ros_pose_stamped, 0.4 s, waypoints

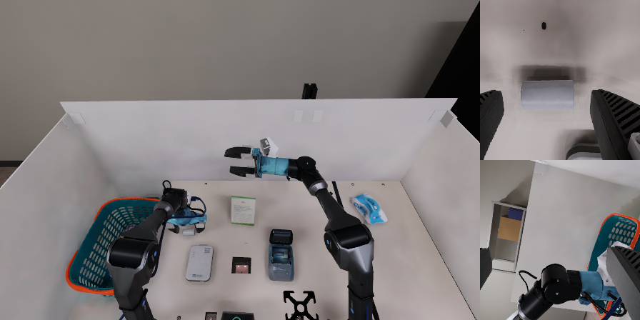R 456 69 471, 18 98 -5, 25 -9 -97, 94. L 363 249 184, 9 2 -100, 3 -100 -2, 71. Camera -128 9 1074, 70 3 -71, 2 -100 -3
right_pose: {position: {x: 0.4561, y: 0.0688, z: 0.4713}, orientation: {x: -0.723, y: -0.029, z: -0.151, w: 0.674}}
right_gripper: {position: 0.0936}
left_pose: {position: {x: 0.3625, y: 0.2488, z: 0.1836}, orientation: {x: -0.999, y: -0.016, z: -0.046, w: 0.008}}
left_gripper: {position: 0.0711}

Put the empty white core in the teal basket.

right_pose: {position: {x: 0.4562, y: 0.0688, z: 0.4712}, orientation: {x: -0.723, y: -0.029, z: -0.151, w: 0.674}}
right_gripper: {position: 0.0940}
left_pose: {position: {x: 0.3650, y: 0.2483, z: 0.1670}, orientation: {x: -0.998, y: -0.023, z: -0.052, w: 0.007}}
left_gripper: {position: 0.0702}
